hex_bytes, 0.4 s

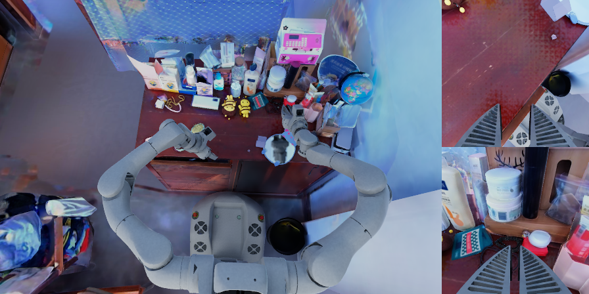R 334 1234 664, -7 56 83, 100 1 8, 11. L -42 1286 429, 35 93 8, 62 -16 -77, 45. Camera 1323, 0 94 34, 100 0 0

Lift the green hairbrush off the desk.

7FF7FF7FE8007FF800E4469927956C9A74BF8D0A0D
